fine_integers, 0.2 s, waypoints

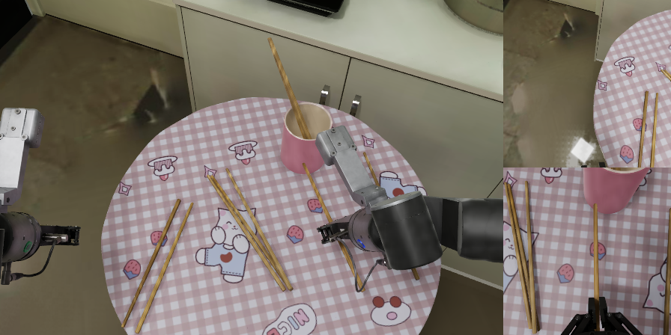R 437 -139 70, 44 5 -90, 11 -99 0, 5. L 490 271 131, 40 -12 -91, -27 -96 0, 14. Camera 122 73 823, 51 -12 -85, -23 -97 0
43696,-13889,6961,-30315,-1685,-7037,457,49034,27060,13148,29815,-4031,6570,1432

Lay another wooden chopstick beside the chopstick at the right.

43856,-16891,6945,-30384,-1301,-7049,0,49014,27073,13123,29816,-4027,6565,1472
